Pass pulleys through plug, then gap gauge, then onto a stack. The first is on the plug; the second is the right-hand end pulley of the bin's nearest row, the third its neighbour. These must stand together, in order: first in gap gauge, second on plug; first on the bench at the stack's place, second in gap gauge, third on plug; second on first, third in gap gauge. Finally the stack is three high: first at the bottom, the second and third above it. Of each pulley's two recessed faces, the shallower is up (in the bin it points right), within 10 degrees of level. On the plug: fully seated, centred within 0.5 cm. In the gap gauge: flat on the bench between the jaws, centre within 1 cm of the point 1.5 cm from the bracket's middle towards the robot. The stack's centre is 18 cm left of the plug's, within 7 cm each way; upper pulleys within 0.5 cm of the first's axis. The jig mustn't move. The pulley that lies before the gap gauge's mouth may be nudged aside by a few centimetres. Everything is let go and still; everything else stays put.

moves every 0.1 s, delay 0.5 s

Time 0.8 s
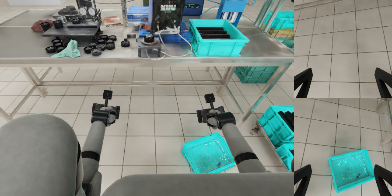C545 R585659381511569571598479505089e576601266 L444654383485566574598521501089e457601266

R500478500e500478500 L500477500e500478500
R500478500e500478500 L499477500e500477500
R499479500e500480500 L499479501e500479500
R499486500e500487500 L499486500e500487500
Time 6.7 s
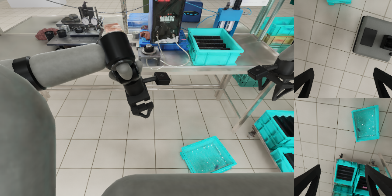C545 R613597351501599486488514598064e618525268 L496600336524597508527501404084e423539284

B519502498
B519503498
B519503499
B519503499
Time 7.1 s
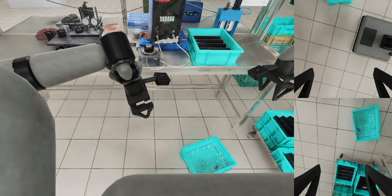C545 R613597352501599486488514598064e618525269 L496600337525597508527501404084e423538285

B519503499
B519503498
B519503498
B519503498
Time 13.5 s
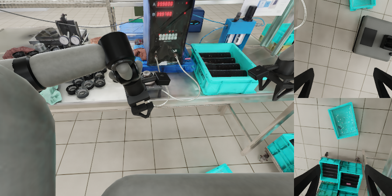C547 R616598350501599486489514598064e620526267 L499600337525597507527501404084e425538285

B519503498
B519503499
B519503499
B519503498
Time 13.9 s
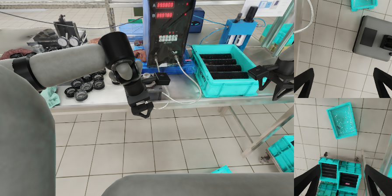C545 R613598353501599486489514598064e617526270 L496601340525597507527501404084e422539288

B519503498
B519504498
B519504498
B519504498
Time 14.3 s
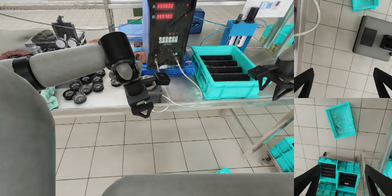C545 R615596349501599486489514598064e618524267 L497598336525597507527501404084e423536284

B519503498
B519503498
B519503498
B519503498
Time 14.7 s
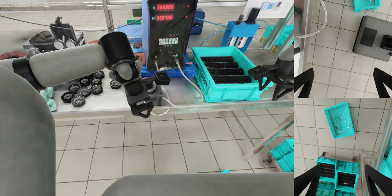C545 R618596350501599486489514598064e622524268 L501598337525597507527501404084e427536286

B519503498
B519503498
B519503498
B519504498
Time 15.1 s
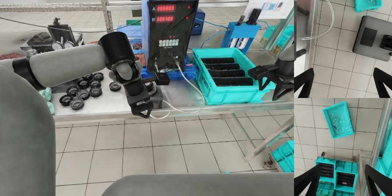C545 R615596354501599486490514598064e618524272 L498598342525597507526501403084e423537291

B519504498
B519504498
B519503498
B519503498
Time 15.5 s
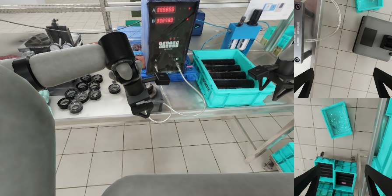C546 R615599348501599486489514598064e619527266 L498601335525597507527501404084e424540283

B519503498
B519503498
B519503498
B519503498
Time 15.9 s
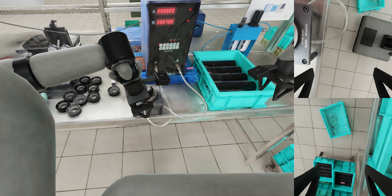C546 R613599352501599486489514598064e616527269 L496602339525597507526501404084e422540287

B519503498
B519503499
B519503499
B519504498
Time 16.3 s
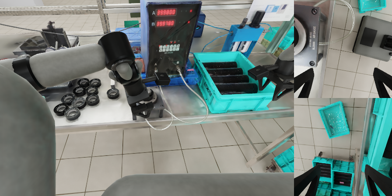C545 R619594353501599486489514598064e622522270 L502596339525597507527501404084e428535288

B519504498
B519504498
B520503498
B520503498
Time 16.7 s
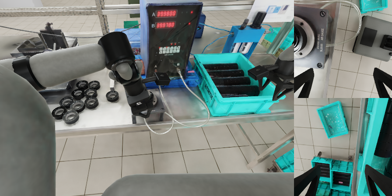C545 R615597349501599486488514598064e619525266 L498600335525597507527501404084e424538284

B519503498
B519503498
B519503498
B519503498
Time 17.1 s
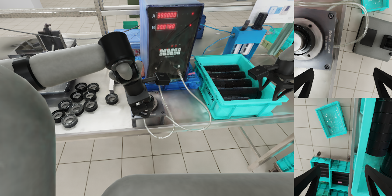C546 R619593348501599486489514598064e622521265 L502596335525597507526501403084e428534285

B519503498
B519503498
B519503498
B519503498
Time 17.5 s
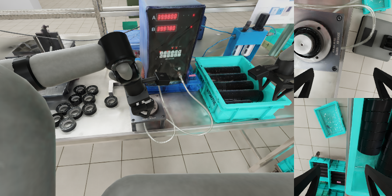C545 R617595350501599486489514598064e621523267 L500597337525597507526501404084e426536285

B519503498
B519503498
B519503498
B519503498
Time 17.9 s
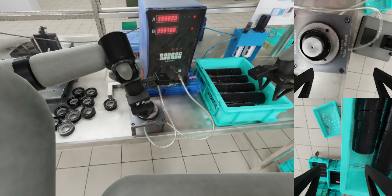C545 R614599345501599486490514599064e616527263 L496602333525597507526501403084e422540283

B519503498
B519503499
B519503499
B519503498
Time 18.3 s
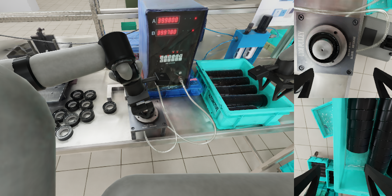C545 R614599353501599486488514598064e618527271 L497602339525597508528501404084e424540286

B514502499
B509502499
hold
hold
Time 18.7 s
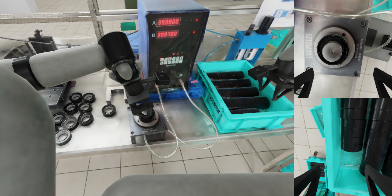C545 R614596348501599486489514598064e618524266 L497598335525597507527501404084e423537284

hold
hold
L502505501
L504511503
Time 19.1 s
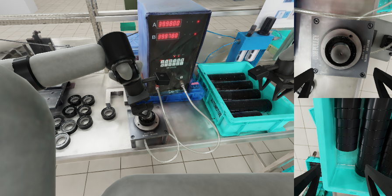C545 R615596350501599486490514599064e618524267 L498599338525597507526501403084e424537287

L508523506
L511531508e510512510
L509531503e508509507
L505523501
L503517501
L502517501
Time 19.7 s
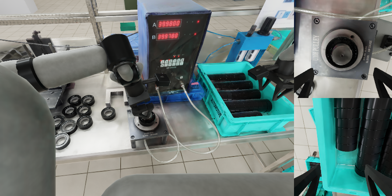C545 R615596349501599486490514599064e618524267 L499603339524597508526501403084e425539288

Re497493502 L501513499
Re496492502 L502508500
R499497503 L501502502500501499474
R496498503 L501500502500501499474
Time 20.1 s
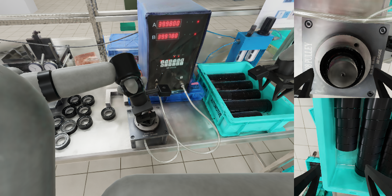C545 R615596349501599486490514599064e618524267 L501614340525597507526501403084e427544290

R497500501 L500499500500500500486
L500499499500500500492
L500499500500500500492
L500499500500500500492
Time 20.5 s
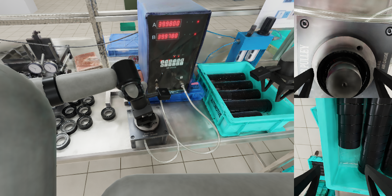C545 R617596349502599485491515599064e617523267 L501618340525597507526500403073e427545290

R501501498 L500494500
L500489500
L499479499
L501470499
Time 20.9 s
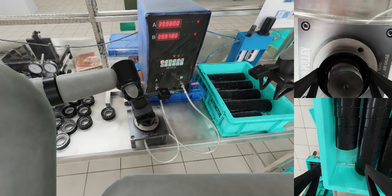C545 R616596350501599487490513599064e617523267 L501618340526596507525500403067e427545290

L500464502
L498466501
L478479511e492469490
Re497493502 L460491520e487468482
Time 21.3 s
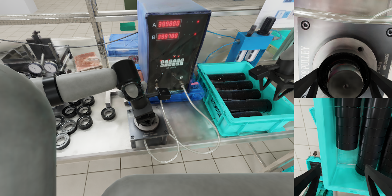C545 R616596349501599486490514599064e617522267 L501616339525597506526499403067e427544290

Re496493502 L444500527
R500496502 L441501530
R501501504 L451506529500500501490
R505511501 L458511530500502501490
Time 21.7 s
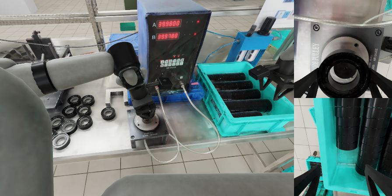C545 R616596349501599486490514599064e617522267 L501604341527596506523500403067e425537288

R510524501 L469519532500503500490
R517534501499502499500 L477522534500504500490
R516537500 L486528532499505499490
R512535500 L492528532500507498490
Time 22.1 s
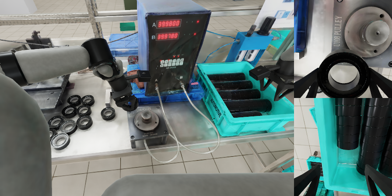C545 R616596349501599486490514599064e616522268 L479606352526596506524499403067e422531283

R507526499 L496523521500504499490
R505520498 L500520508
R502515498 L504515501
R502514497 L506511502
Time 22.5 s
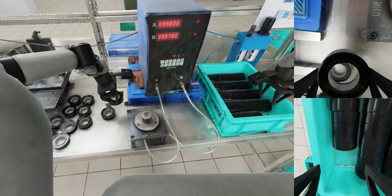C545 R621607350501599486492514599064e616526270 L466615366524597505520500402067e423534285

R502510497 L501507502
R503507497 L501503504
R503504497 L502499504
R503503497 L502497504
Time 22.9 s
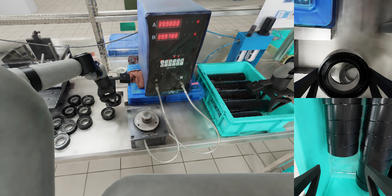C545 R622615350501599486492514599064e616531272 L465625370525597503516499401067e426541290

R503502498 L502496504
R503502498 L502497504
R503502497 L502497503
R501501499 L501497502
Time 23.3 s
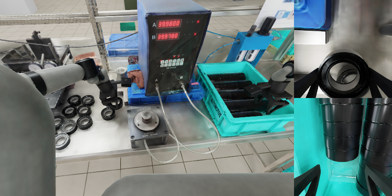C545 R622618350500599486492514599064e616532273 L465628370525597502516498401067e427543290

L500498501
L500498501
R500498500 L500498501
hold
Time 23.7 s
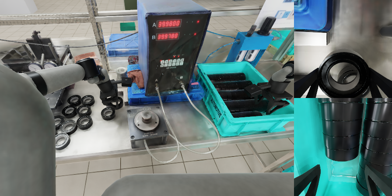C545 R623618350501599486492514599064e616532273 L465627370525597503516499401067e427543290

hold
hold
hold
R499503499 L499504503500501500490
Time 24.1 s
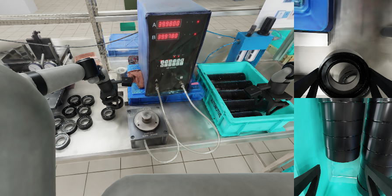C545 R623619350501599486492514599064e616532273 L465627370525597503516499401067e427543290

R497508498 L499509505
R496514497 L499513504500502500490
R496517497 L501515502
R497518495 L500511502
R499517495 L500505503
R502514496 L500502507
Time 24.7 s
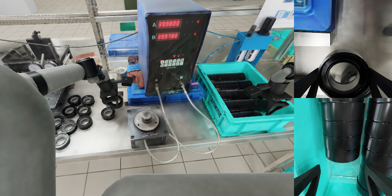C545 R623619350501599487491513599064e616533273 L464628373525597505516501401067e428544291

R501512497 L500500511
R500509498 L501502511
R500507498 L502503510
R499504499500501500488 L501508510
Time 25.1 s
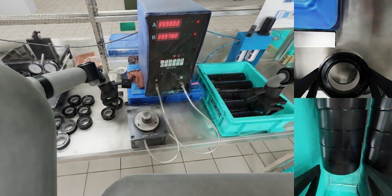C545 R621625349501599487490513599064e616535274 L464633374525597504514501401066e430547293

R499502499500501500488 L501511509
R499501499500501500490 L502512507
R500501498499501500491 L502512506
R500501498499501500491 L502508504
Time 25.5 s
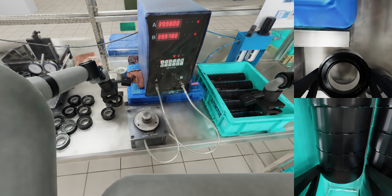C545 R622628349501599487491513599064e615536274 L463633380525597505514501401066e434549296

L503505502
R499497499 L502503499
R500493500 L502501498
R501484502 L501501497498501500514
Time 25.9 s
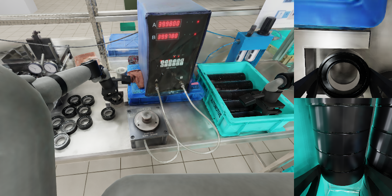C545 R622628349501599487491513599062e615536274 L462636385525597505514502401066e438552299

R502475503 L501501497498500500510
R500463507 L501501497499500500508
R500456506 L501501497
R498446506 L499495498
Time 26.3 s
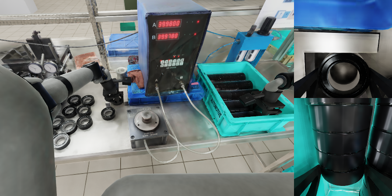C545 R622628349501599487492513599062e615536274 L463638386525597505514501401066e441553300

R496439506 L500489499
R496443506 L502476498
R497449506 L499465498
R500464504 L497454489497497500514
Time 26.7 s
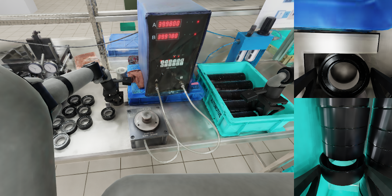C545 R621617349501599485491515598062e616531272 L463638386525597504514501401075e441553300

R500474503 L498449479496495500514
R492483503504497500490 L499446473495495500508
R485487504506494499490 L498446472495494500500
R469486509511488498490 L498446471495493500500
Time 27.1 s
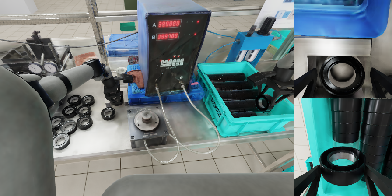C545 R619601350501599485491515598062e616524270 L465631385526597504513500401075e438549299

R458487509514484497490 L500446471495493500500
R451485510516481496490 L505449468493492499500
R453483511517482496490 L509452466492492499500e492474484
R455484510518482496490 L515457463490490499500e495478488
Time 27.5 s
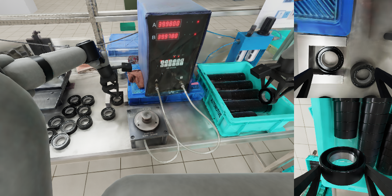C545 R616595352502599489487511599062e616521268 L466610376526596499520494402088e431537294

R454485508517481496490 L520460461490488499500
R453487505517481496490 L523464461489488499500
R453488504517482496490 L524467462489489499500
R452491499517482496490 L516485473493493499500
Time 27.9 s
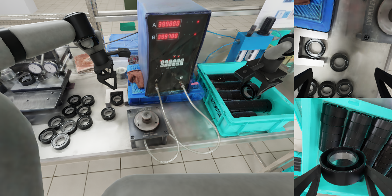C545 R596592355506599510463493593062e616518265 L468590364527596494531485406088e426525288

R452492496517481496490 L509501483497498499500
R450494493516481497490 L502508492
R452495492516481497490 L498509494e500497498
R450496491516481497490 L499505496e502493498
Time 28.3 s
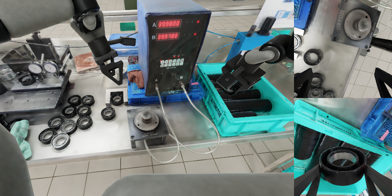C545 R576589357505594535439475575062e616517263 L476576350531594485546471416088e426518285

R447498489516481497490
R446497490516480497490e492505515 L499497503
R446497490516480497490e490504519
R447491494518480497490
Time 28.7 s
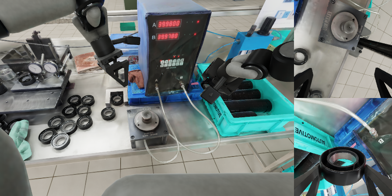C545 R557587355498583556421465549062e616518263 L480577345532593483547468417088e425517284

R446487497520481498490
R447495491517481497490 Le503491499
R447499489515481497490e483510529 Le504490498
R447497491516481497490e479508530 L499497501
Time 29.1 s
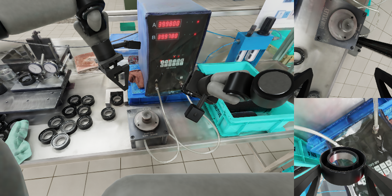C545 R536591348484572568409463519062e614523268 L480578344532593482547468418088e426516284

R445494492518480497490 L500498500
R444491492518480498490
R445494490517480497490
R452498489514482497490
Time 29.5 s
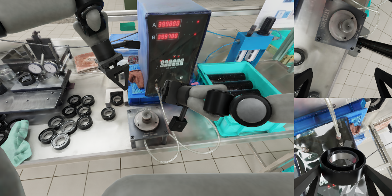C545 R516589345467555577407465485062e609528277 L479578344532593482548468418088e426515283

R458498490512484497490
R472499493508489498490 Le504492499
R481499495505493499490 Le504491499
R492499499503497499490 L500497502
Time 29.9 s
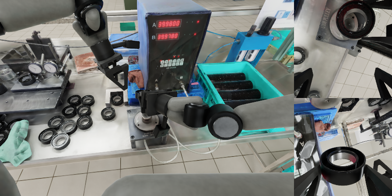C545 R495588342448538577414477454062e601533288 L479578345532593483547469418088e426514283

R497499500e496495503 L502497501
hold
R499497501
R499495503
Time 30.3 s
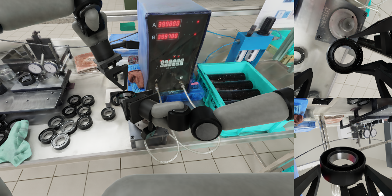C545 R483588339437530572423485438062e595536294 L478579344532593482548468418088e427513282

R500495503
R500497502
R500497502
R500498501
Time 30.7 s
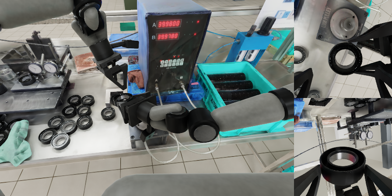C545 R482589338436531571424487437062e594536295 L479578345532593483548469418088e427512282

R500498501
hold
hold
hold
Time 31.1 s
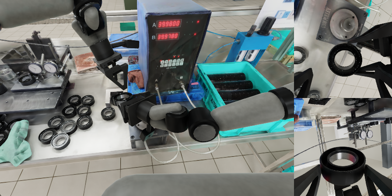C545 R482589338436530571423487437062e594536295 L479578345532593483548468418088e427513282

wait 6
L502508497
L504518494
L505524491
L506526488
L503521491
L502517492
L500510494
Re497493502 L500507495
Re496492502 L500502497499500500470
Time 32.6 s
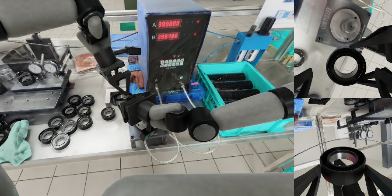C545 R482589338436530571423487437062e593536295 L481586343532593484548469418088e426516283

L499500498499500500470e502494499
R501501498 L499500497499500500482e502493499
R501502498 L500499497499500500492
L500498499500499500492
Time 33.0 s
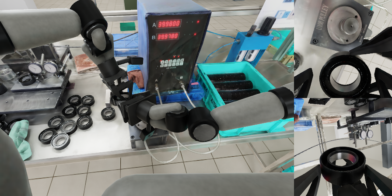C545 R482588339437530571423487437061e593535295 L481590341532593484548469418088e425518284

L499498499500499500492
R501499500500500500520 L499499498
R502499500500500500520
R506497495500500500515
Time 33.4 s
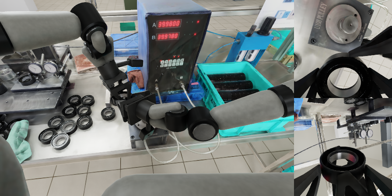C545 R481588338436530571424487437061e593534295 L481592340532593483547468418067e426518283

R509496489
R518492479
R525486473
R537489484e520469473 L506501500503503501490
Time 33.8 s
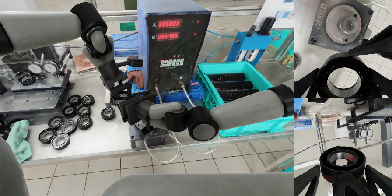C545 R481587339436529571424487437078e593533295 L482592340532593483548468418067e426518283

R545492499e519467469 L512503500506505501490
R553497514 L526506499511510502490
R557501520 L535508498515514502490
R559503523 L541510497517516502490
